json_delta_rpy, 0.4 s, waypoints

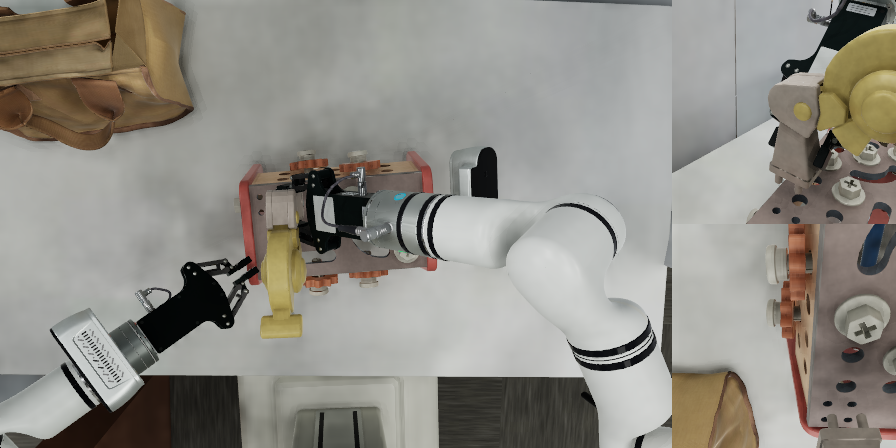R 427 55 220, 1 68 -73, -99 -9 -10, 36. L 348 115 192, 47 -74 -48, -83 -56 4, 9. Camera 489 4 858, -13 0 -99, 0 -100 0

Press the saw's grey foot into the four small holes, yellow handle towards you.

{"right": {"position": {"x": -0.4, "y": 17.6, "z": -11.4}, "rotation": {"roll": 2.0, "pitch": 0.8, "yaw": -0.4}, "grip": 0.29}, "left": {"position": {"x": -2.5, "y": 0.4, "z": -15.0}, "rotation": {"roll": 0.8, "pitch": -2.0, "yaw": -2.2}, "grip": 0.14}}
